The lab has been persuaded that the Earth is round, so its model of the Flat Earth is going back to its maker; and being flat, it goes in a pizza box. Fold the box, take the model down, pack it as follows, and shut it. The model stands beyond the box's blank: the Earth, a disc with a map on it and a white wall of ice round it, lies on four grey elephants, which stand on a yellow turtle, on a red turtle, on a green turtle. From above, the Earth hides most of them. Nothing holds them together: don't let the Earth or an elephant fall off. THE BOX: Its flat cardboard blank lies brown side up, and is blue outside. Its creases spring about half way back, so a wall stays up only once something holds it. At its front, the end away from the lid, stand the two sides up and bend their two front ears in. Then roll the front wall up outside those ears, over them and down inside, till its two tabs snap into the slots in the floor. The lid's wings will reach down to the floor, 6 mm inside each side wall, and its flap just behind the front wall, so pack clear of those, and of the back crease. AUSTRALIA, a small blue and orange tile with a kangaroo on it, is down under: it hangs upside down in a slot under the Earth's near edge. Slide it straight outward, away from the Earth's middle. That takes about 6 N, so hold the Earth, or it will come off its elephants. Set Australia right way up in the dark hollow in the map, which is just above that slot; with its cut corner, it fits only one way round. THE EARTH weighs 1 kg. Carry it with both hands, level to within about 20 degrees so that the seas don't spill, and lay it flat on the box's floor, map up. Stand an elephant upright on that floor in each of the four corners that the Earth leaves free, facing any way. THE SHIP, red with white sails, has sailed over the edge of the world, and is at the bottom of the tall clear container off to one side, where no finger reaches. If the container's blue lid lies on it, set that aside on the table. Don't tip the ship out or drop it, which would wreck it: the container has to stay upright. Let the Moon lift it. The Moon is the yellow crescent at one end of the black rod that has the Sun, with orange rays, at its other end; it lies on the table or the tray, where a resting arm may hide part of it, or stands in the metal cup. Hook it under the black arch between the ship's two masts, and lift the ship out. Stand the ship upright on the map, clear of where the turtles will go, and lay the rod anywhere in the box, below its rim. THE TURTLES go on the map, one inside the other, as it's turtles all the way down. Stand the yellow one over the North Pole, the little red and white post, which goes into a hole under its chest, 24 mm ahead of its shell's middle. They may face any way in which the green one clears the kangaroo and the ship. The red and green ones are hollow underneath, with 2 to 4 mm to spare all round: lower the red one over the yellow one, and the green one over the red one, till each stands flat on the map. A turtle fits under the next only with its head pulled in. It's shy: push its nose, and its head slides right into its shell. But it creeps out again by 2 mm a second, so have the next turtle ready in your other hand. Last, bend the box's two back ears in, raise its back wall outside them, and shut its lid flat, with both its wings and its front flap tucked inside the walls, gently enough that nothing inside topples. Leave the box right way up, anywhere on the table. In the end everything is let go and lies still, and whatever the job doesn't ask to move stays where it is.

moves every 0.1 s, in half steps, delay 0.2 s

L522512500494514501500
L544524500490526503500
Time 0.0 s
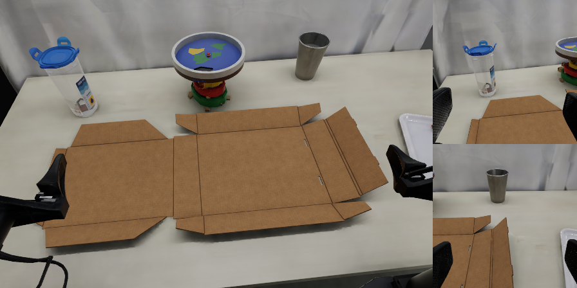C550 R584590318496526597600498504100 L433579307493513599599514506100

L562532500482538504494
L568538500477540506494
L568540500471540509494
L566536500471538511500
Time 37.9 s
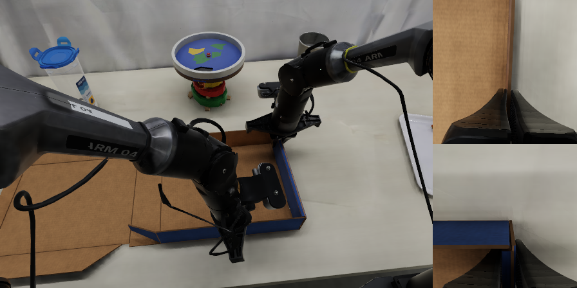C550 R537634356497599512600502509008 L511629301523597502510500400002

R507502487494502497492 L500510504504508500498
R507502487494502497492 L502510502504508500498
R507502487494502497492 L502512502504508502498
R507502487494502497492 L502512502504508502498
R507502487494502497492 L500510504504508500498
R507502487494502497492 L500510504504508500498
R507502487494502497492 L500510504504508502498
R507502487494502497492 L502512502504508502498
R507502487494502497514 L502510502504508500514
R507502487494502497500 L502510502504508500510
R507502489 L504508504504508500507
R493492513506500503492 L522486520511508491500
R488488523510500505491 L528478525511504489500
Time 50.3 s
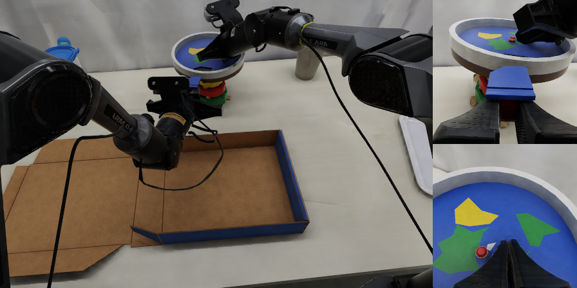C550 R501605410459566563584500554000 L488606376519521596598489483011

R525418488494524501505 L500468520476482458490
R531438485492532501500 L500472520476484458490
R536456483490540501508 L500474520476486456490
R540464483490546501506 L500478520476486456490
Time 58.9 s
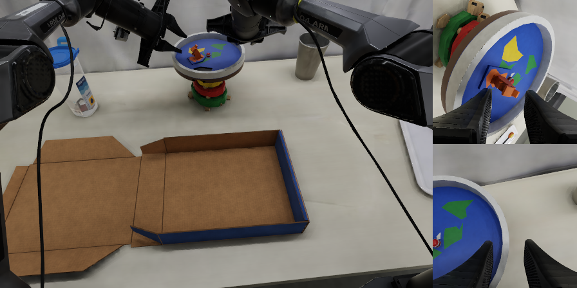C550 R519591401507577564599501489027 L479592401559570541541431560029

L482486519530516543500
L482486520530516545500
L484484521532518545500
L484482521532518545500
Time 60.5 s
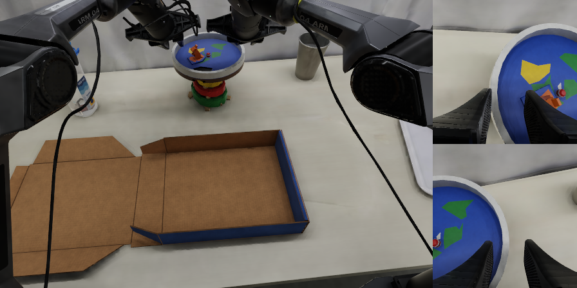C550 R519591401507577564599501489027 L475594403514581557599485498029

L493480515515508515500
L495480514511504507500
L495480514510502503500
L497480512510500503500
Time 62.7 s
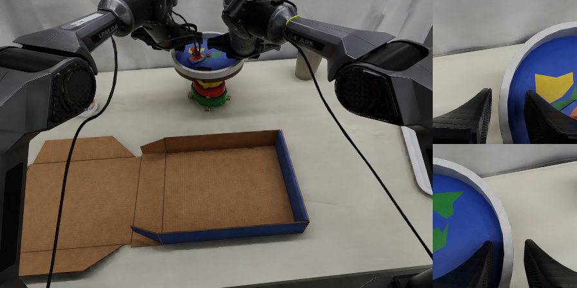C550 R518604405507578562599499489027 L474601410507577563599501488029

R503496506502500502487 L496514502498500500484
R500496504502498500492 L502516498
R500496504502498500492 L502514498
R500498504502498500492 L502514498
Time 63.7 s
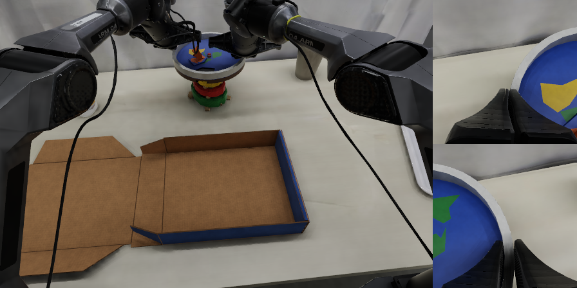C550 R519604406507578563599499489009 L473600411506577563599501488000

R500442500503504506492 L498468496
R498446502505504509492 L498478496
R496448504509504511492 L498486496
R495450506509504511492 L498486496
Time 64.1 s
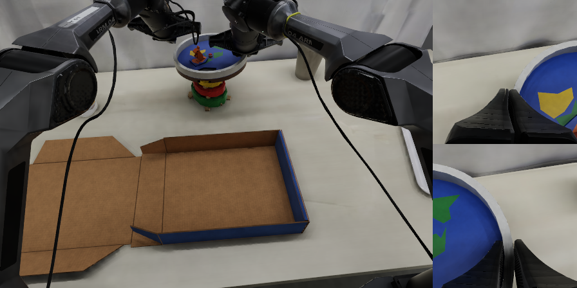C550 R520603405509579560599496490009 L473596411507577563599501488000

R495450506509504511492 L498486498
R495450506509504511492 L500486498
R495452506509504509492 L500488500
R495454506509502509492 L500492500
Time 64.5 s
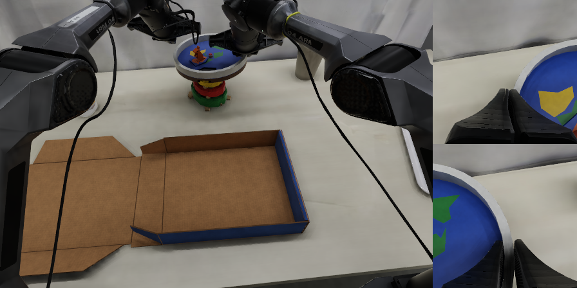C550 R520602405510580559599496490009 L473595411506578563599501488000

R493456507511502509492 L500492500
R493462507511502509492 L500494500
R493468507509502509491
R493478507507500507491
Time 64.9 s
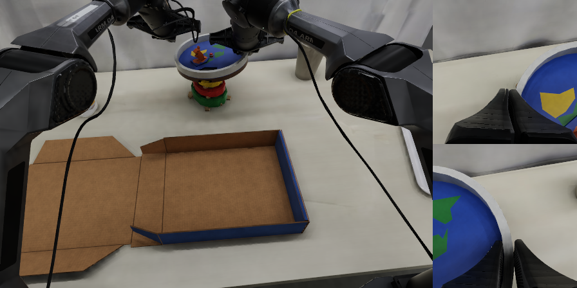C550 R520601405510580559599496489009 L473595411507578563599501488000

R493482507506500505491
R493486507506500505491
R493490505
R496494504
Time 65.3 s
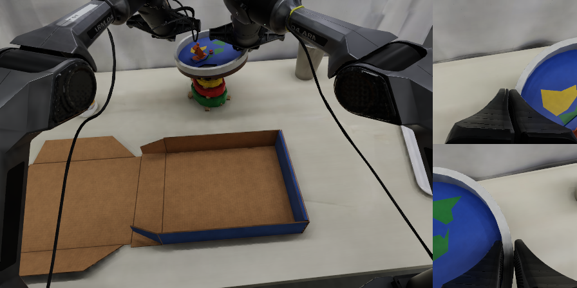C550 R520598405509579561599498488010 L473594411507577563599501488000

R498496502
hold
hold
L498508496501500494514
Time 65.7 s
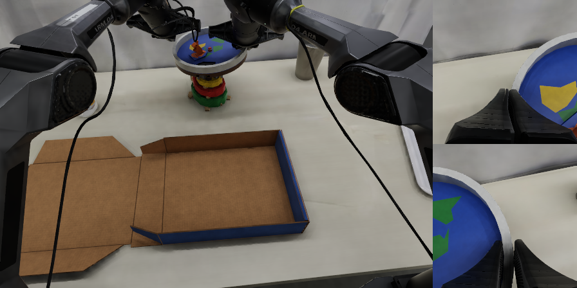C550 R520598405508578562599500488010 L473594411507577563599501488000

L497514494499500490514
L497520494499500486522
L498524496499500486513
L496524500501498490508
L496522504
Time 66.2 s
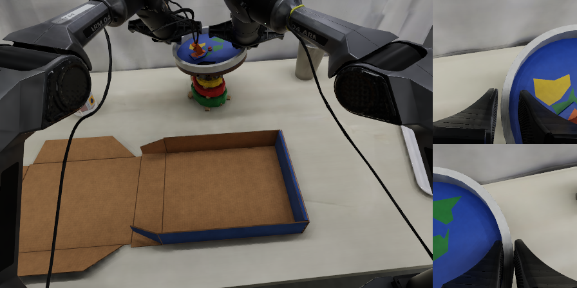C550 R520597406508578562599500488010 L475596409512578562599495488024

L495518506
L497518506
L499520506
L501526506
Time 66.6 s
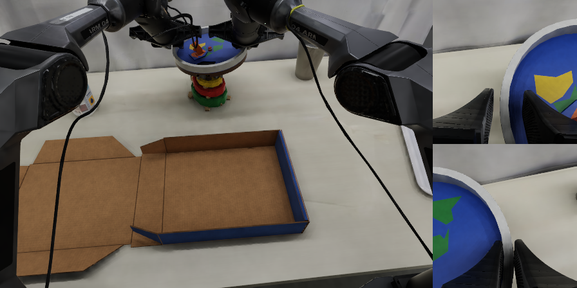C550 R520597406508578562599500488010 L475598409513577563599493488026

L500524504
L496524504
L496522502
L496522502498500500474
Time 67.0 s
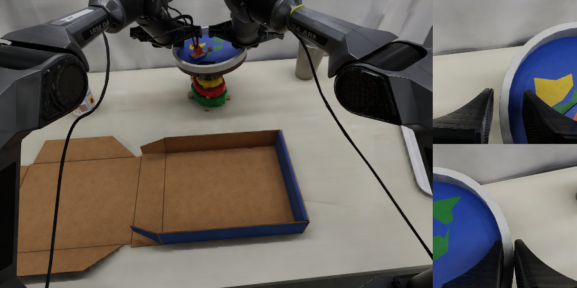C550 R520597406508578562599500488010 L475599410514576563599492488026

L496522502498500500474
L496522502498500500487
L500518500496500500493
L500518500496500500493
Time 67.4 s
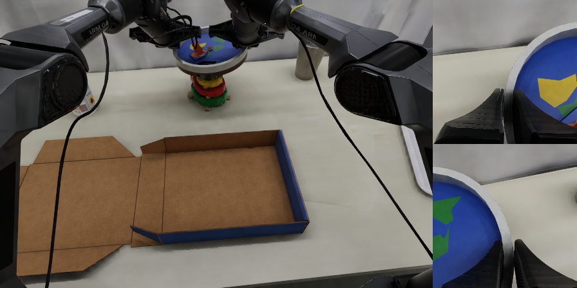C550 R520597406508578562599499488010 L475599410514576563599492488008

R496502500 L500516500498500502493
R496502498 L498514498
R496500498 L498510498
R496498498 L498510498
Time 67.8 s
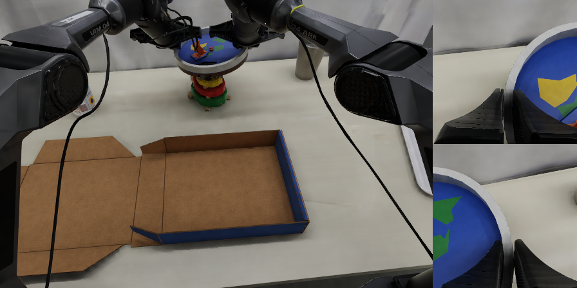C550 R520598406509578562599499488010 L475600410514576563599491488008

R496498500 L498508498
R496498500 L498508498
R496498500 L498506498
R496498500 L498506498
R496496500 L498504500
R496496500 L500504500
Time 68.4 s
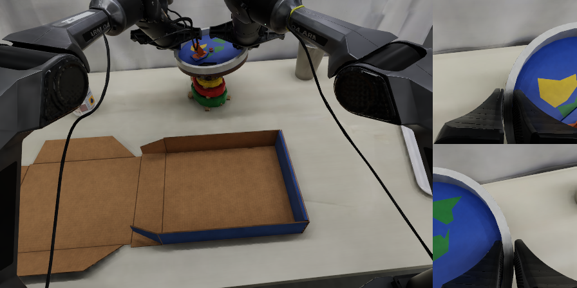C550 R520598406509578562599499488010 L475600410514576563599491488008

R498496500
R498496500
R498494500
R498494500
R498496500 L498490500500500502493
R498496500 L496480500499500506493
R498496500 L496472502499500508493
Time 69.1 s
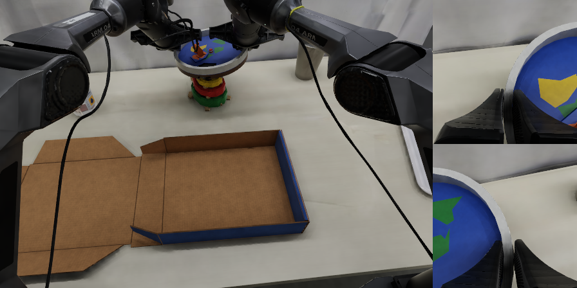C550 R520598406508578561599499487010 L475601410514576563599492488008

R500496500 L494466501501498510492
L494460501501498510492
L494458501501498508492
R502506500 L496464502
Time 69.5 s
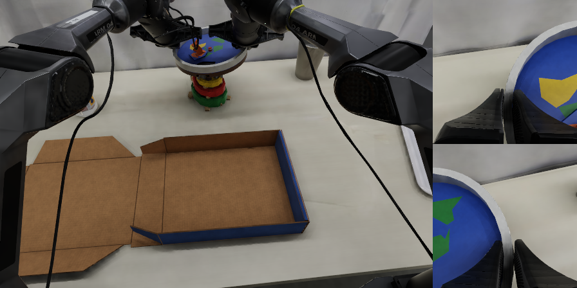C550 R520597406508578562599501487010 L474599411510577562599497488008

R502508500498496496491 L496472500
R504510500499498494491 L498474502
R504510500 L498474502
R504510500 L498472504506500499492
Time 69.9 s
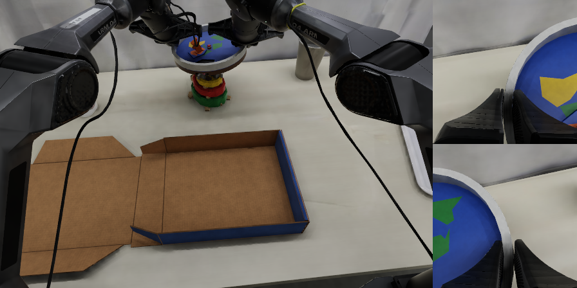C550 R519596406507578563599501487010 L474598410507579561599501488008

R504510500 L498472504506500499492
R504510500 L498474504506500499492
R504510500 L498474504
R502510500 L500476502
R504510500 L500478502
R504510498 L500480502
R504512498 L502484502
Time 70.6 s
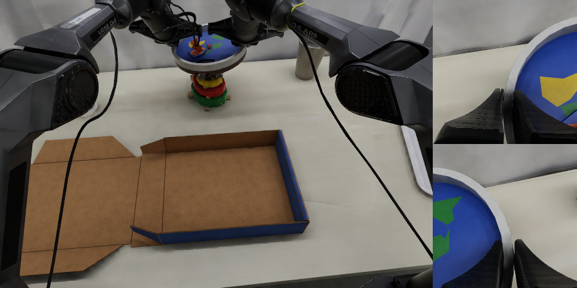C550 R519596406507577563599501488010 L474597410507579561599501488008

R506512499 L502486502
R506512499 L502486502
R506512499 L504488502
R506510499 L504488502
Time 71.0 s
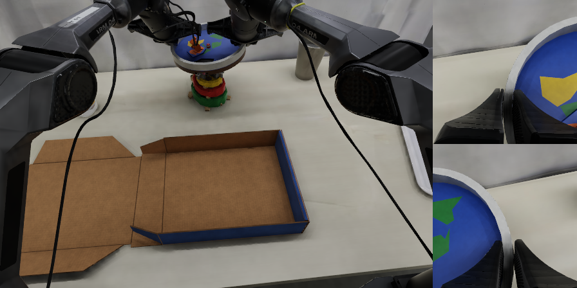C550 R518595406507577564599501488010 L473597410506579561599501489008

R506510499 L504488502
R506510499 L504490502
R506510499 L502490502
R506510499 L502490502
R506508499 L502492502
R506508499 L502498502502500496493
R506508499 L502504502501500492493
R506508499 L502510502501500490493
R504508498 L502516500501500488493
R502506498 L504518500501500488493
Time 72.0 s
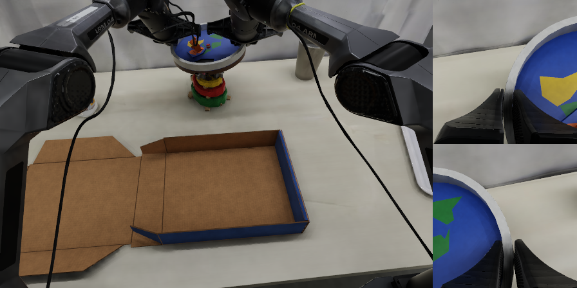C550 R519595406507577564599500489010 L473597410507579561599500489008

L506518501499500488493
L504514502499498490493
L504510502501498492493
L502508502501498494493
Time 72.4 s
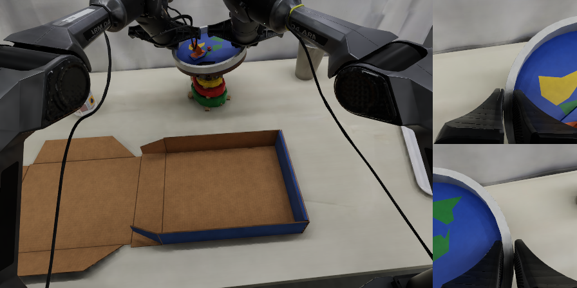C550 R519597406508577563599498489010 L474599409512578561599495487008

R498496500 L502506502501498494493
L502506502499498494493
L502506502499496494515
L502506502498496496515
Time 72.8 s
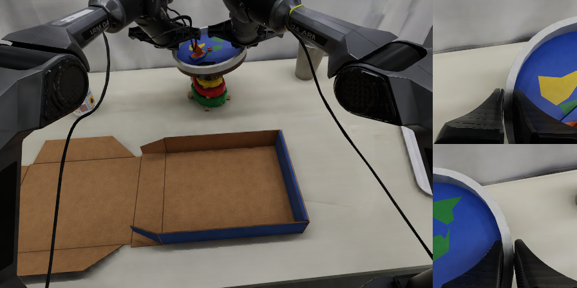C550 R519597406508577563599498489010 L474599409512578562599495487008

R498496500 L500508502498498496511
R496486504504500504491 L497526494492500501500
R493474507505498507491 L497538490490500503500
R495476508506498505491 L495536490490500505500
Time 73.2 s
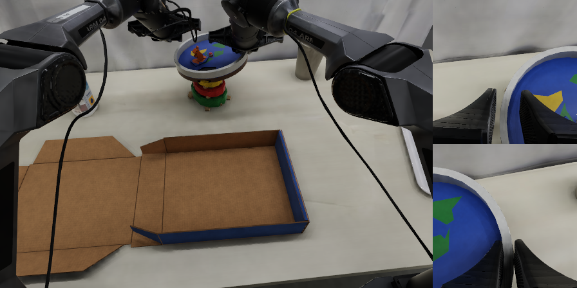C550 R520600405510579560599497488010 L475595411515574566599491488021

R493476505506498505491 L497538492491502505500
R495478506506498505491 L501538492491502505500
R495482506506498503491 L503530494
R496484504 L502522498
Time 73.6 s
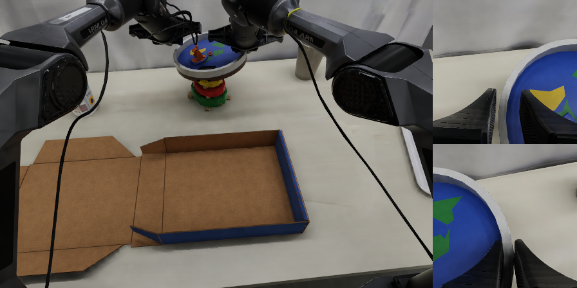C550 R519600405509579560599498488010 L475598411514576564599491489021

R498486504 L500516498
R500492502 L500510498
L500508500
L500506500
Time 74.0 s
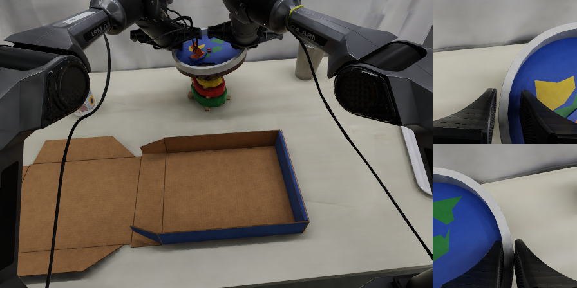C550 R519597405508578562599499489010 L475600410514577562599491489021

L500504500
L500504500
hold
hold
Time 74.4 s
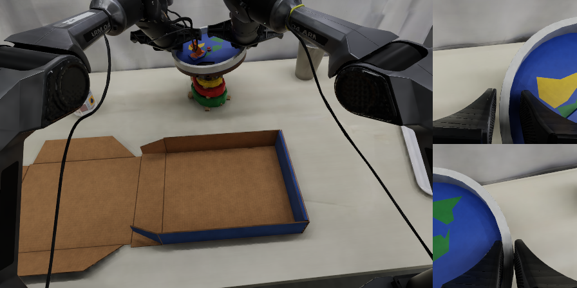C550 R519597405507578562599500489010 L475601410514577562599491489021

hold
hold
hold
hold
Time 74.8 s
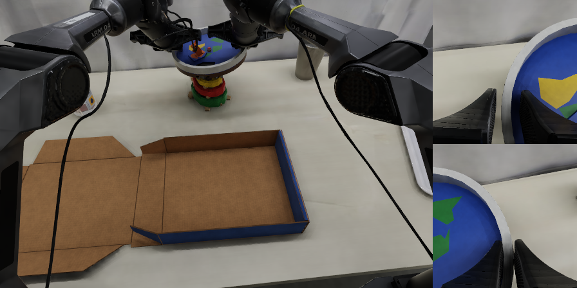C550 R519597405508578562599499489010 L475601410513577562599492489021

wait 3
L500500500500500498479
L500500500500500498479
L500500500500500498491
L502498500500500500491
L502498500500500500491
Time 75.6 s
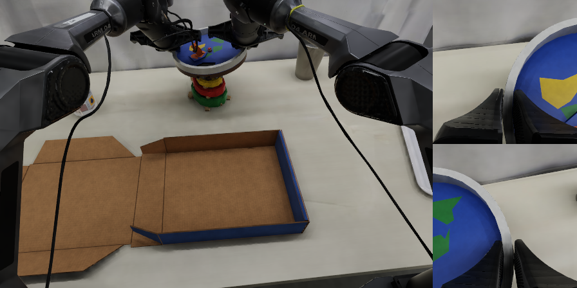C550 R519597405508578562599499489010 L474601410513577562599492489009

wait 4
L500488500502500502491
L498476502501500506492
L498476502
L498472500501500506492
R500506500 L498472498499498506492
R500510498 L496472498499498508491
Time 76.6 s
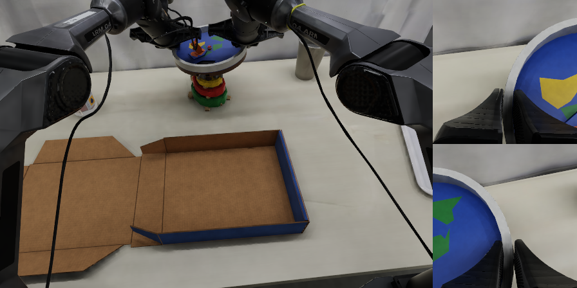C550 R519596406507577563599501488010 L474600411512577563599494488009

R502510498 L498478498499498506492
R502512498 L498478498
R502512498 L498474500501500506492
R502512498 L496470500501500506492
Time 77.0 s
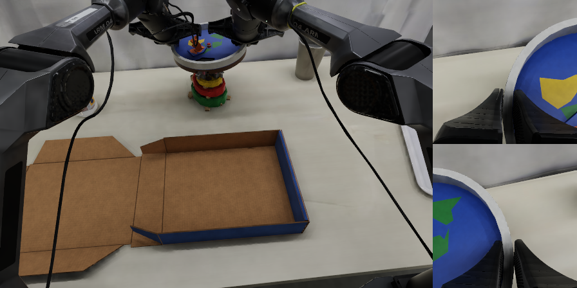C550 R519595406507577563599502488010 L474597411510578562599497488009

R502512498 L496466500503500506492
R502510498 L496470500
R502510498 L496472500
R502510498 L498472500
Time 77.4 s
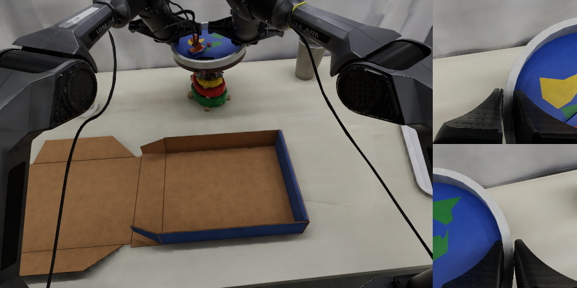C550 R519595406506577563599502488009 L474597411508578562599499488009

R502510498 L498472500
R502510498 L498472500
R502508498 L498472500
R502508498 L498474502
R502506498 L498474502
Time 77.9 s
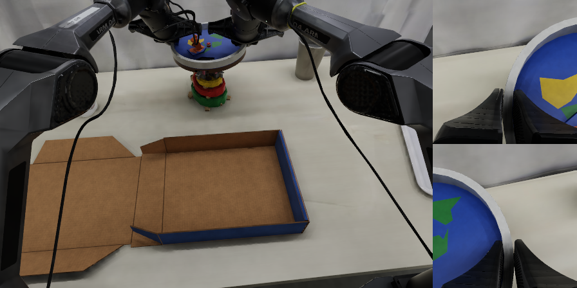C550 R519596406506577563599501488009 L474597411507579561599499489009

R502506498 L500476502
R504506498 L500480502
R504506500 L500482502
R504506500 L500484502
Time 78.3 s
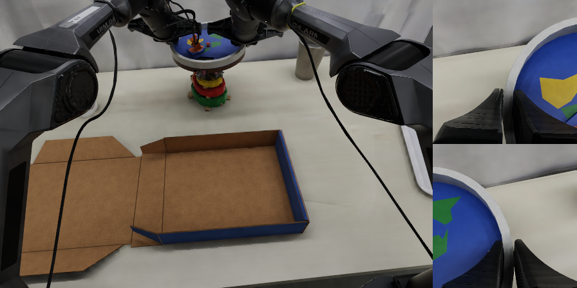C550 R519596406506577563599501488009 L473596410506579561599501489009

R504504500 L502484502
R504506500 L502488502
R504506498 L502490502
R502508498 L502490502
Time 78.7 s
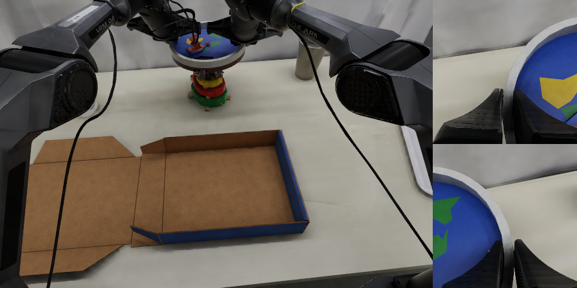C550 R518595406506577564599501489009 L473596410506579561599501489009

R502508498 L504492502
R502508498 L502492502
R502506498 L502492502
R502506498 L502494502
R502506498 L502494504
R502506498 L502494502
R502506498 L502494502
R502506498 L502496504
R502506498 L502496502
R504506476496496500491 L504498474498494500492
R506506454494490499491 L509500447496490500492
R509506441494486499491 L513500423494486497492
R510502437494484501492 L511498417496484498492
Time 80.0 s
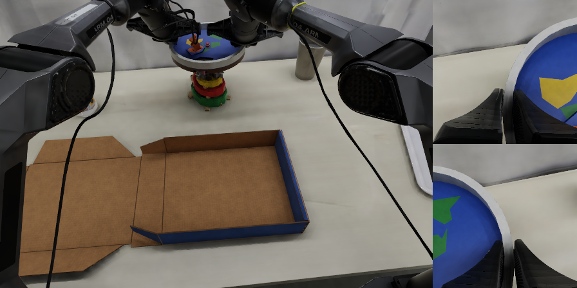C550 R519596404506578563599501490009 L473596408506579560599501489009

R504498456498488502492 L505496440498486498492
R504502456496488502492 L505500440498486500492
R504506450496488502492 L506504432496486500492
R506508458496490502492 L507506444496488500492
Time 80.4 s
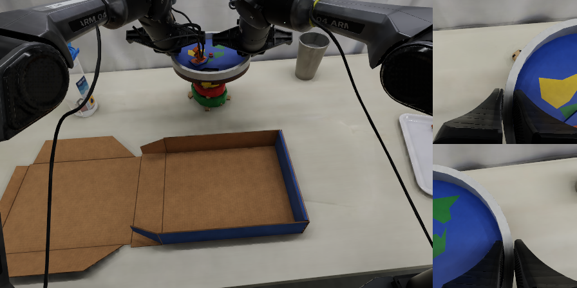C550 R521596394502579561600500497009 L475595395502581559600500496009

R506512454494490501492 L507510440496488500492
R507514448494488501492 L508514432494486499492
R506514458494490501492 L505512442496488502492
R506518454494488499492 L507514438496486502492
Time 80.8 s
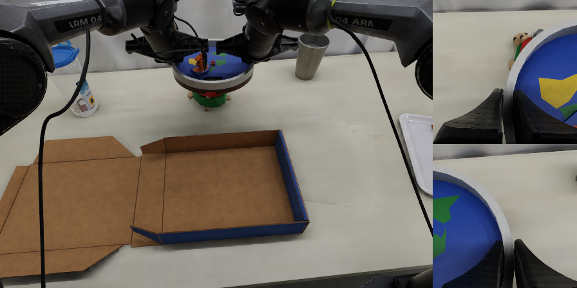C550 R522596385498581559600500503009 L477595384498582557600500503009

R505520448492488499492 L508518430494486501492
R504518456492490499492 L505516444494488501492
R504524452492490499492 L505520438494488501492
R505528446492488499492 L506524430494486501492
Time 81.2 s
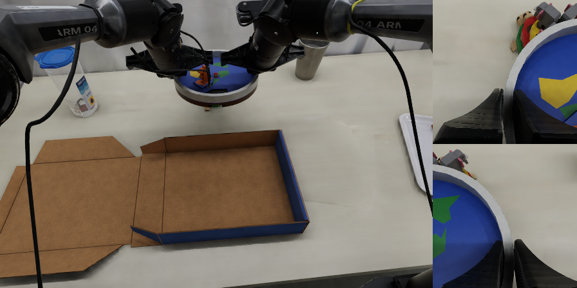C550 R523597379495582557600500509009 L478597375496584555600499509009

R504526454492490499492 L503522440494488501492
R504526452492490499492 L506522436494488501492
R505528446490488499492 L506524430492486501492
R504524456492490501492 L503520442494488503492
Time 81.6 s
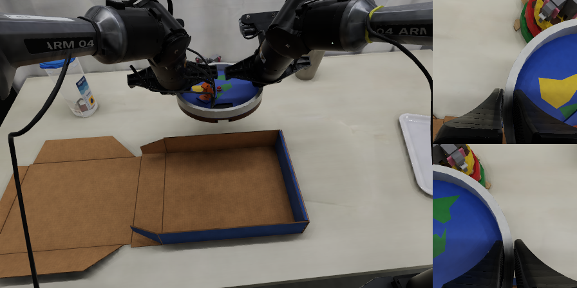C550 R525600371493584554599499515009 L480599364494585552599498515009

R504528452492490499492 L504522436494488503492
R505530446492490499492 L504524430494486503492
R504526454492490499492 L503520442494488503492
R504528450490490499492 L504522436494488503492
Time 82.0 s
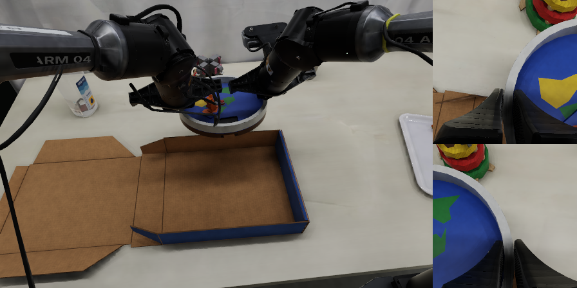C550 R526602364490585551598499520009 L482602355492587549598498520009

R505530446490488499492 L504524428492486503492
R504526454492490499492 L501520440494488503492
R504530450492490499492 L504522436493488505492
R505530446492488499492 L504524428493486505492
